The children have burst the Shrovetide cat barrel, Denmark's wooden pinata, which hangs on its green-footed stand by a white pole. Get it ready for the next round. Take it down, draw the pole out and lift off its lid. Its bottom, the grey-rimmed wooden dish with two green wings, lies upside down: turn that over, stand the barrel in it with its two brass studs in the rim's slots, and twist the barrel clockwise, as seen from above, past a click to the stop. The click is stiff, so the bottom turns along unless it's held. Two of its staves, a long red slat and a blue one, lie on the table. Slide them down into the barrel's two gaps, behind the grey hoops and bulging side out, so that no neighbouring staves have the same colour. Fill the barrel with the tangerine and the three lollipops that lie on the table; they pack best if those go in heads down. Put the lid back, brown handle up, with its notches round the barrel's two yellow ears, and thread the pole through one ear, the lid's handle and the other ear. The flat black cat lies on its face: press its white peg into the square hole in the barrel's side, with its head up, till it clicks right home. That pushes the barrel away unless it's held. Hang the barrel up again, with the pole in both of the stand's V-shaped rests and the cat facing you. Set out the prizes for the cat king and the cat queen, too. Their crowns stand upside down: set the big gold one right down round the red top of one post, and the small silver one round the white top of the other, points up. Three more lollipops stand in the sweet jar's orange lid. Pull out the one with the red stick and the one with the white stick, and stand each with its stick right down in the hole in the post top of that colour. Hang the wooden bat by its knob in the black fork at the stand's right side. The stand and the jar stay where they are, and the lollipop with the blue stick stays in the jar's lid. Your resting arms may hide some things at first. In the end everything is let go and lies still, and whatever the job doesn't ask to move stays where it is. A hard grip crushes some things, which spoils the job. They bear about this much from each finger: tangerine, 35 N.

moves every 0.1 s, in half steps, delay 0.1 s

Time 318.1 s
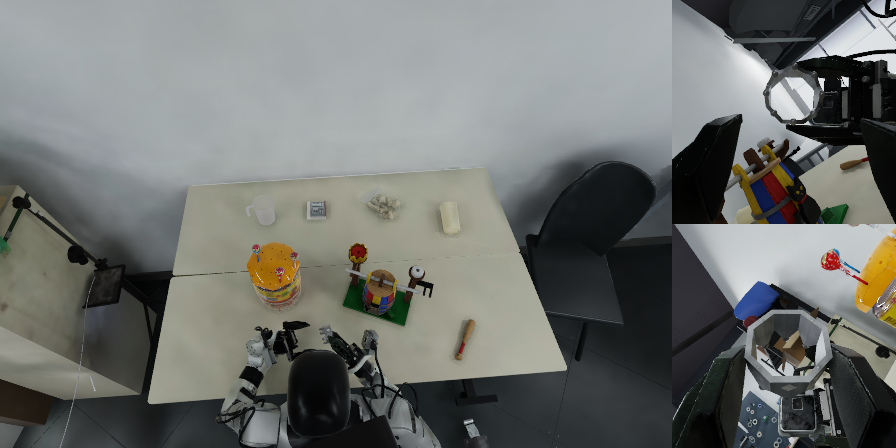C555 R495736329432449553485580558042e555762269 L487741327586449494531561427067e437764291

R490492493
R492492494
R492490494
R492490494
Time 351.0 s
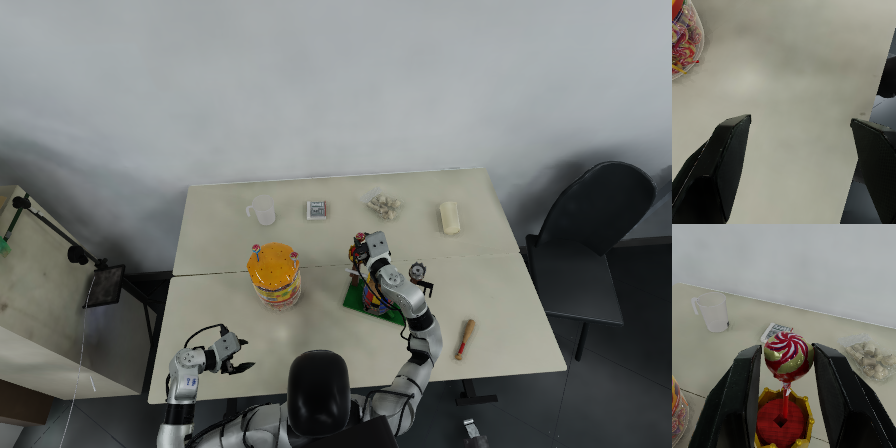C555 R516715390460520590591499541026e556728320 L444758323570564532542499409056e416733263

R498508498
R498510498
R498514498
R498516498
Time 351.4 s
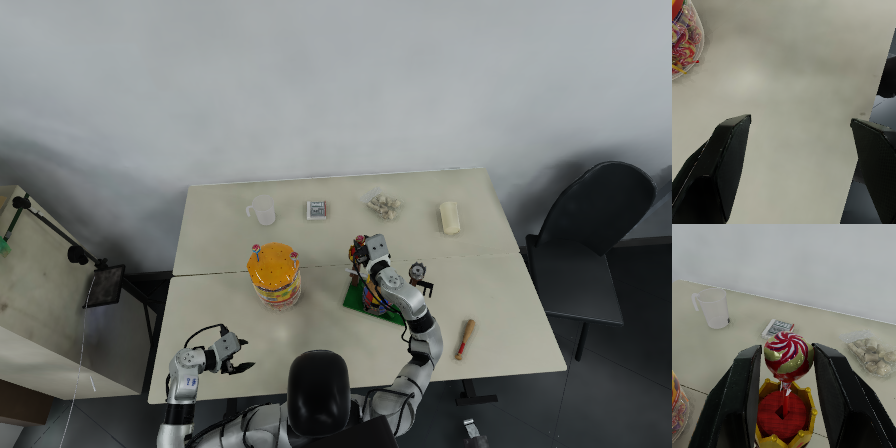C555 R516718389460520589591500541026e557730319 L444758323570564532542499409056e416733263

R498512500
R498510500
R498510500
R498512500
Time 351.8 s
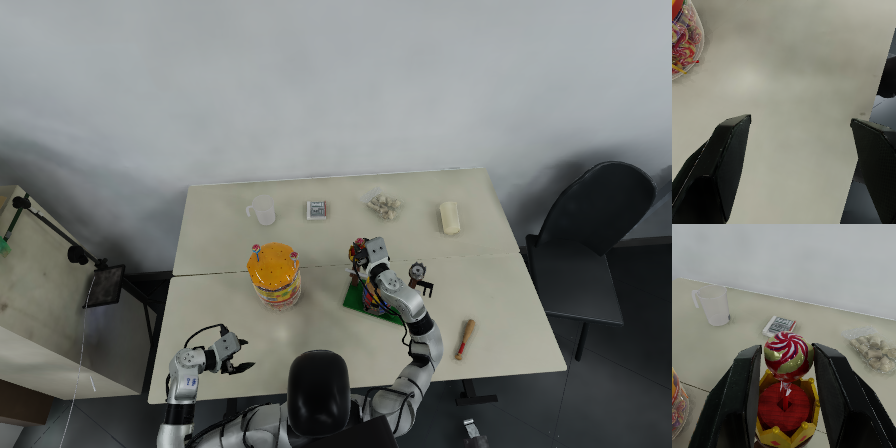C555 R516721389460520589591500541026e557732318 L444758323570564532542499409056e416733263

R498512500
R498508500
hold
hold
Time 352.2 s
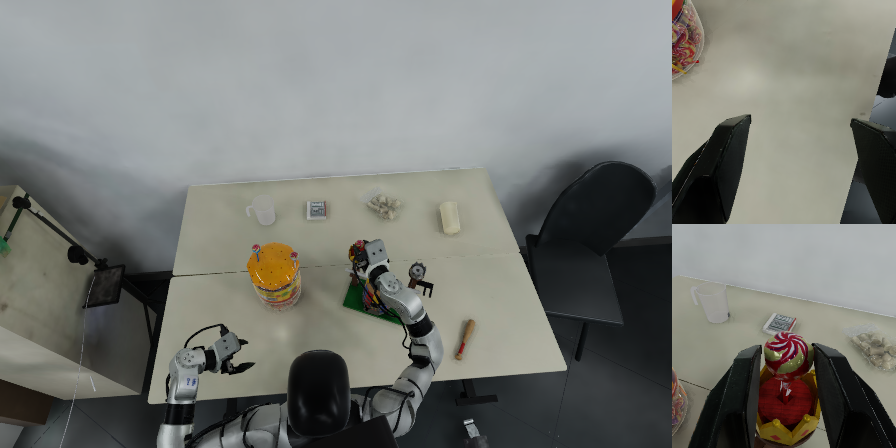C555 R516723389460520589591500541026e558733317 L444758323570564532542499409056e416733263

hold
hold
R500504500
R500508500
R500506500500500500514
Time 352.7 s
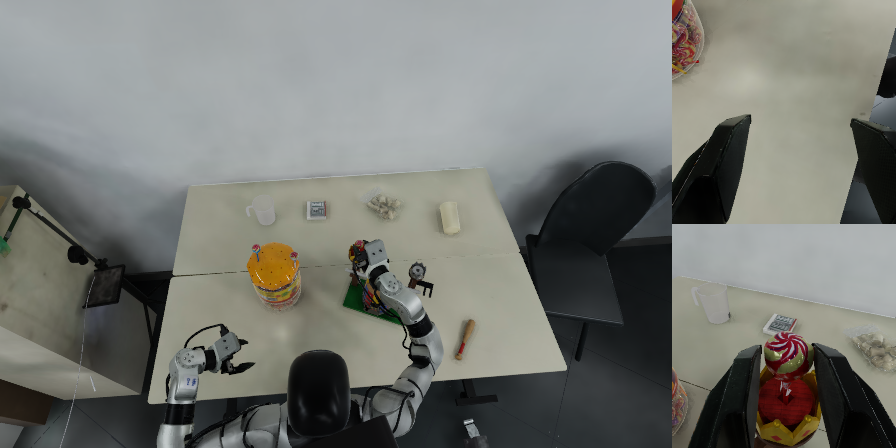C555 R516724389459519589591500541026e558734317 L444758323570564532542499409056e416733263

R500500500500498500514
R500498500500498500511
hold
R504500502
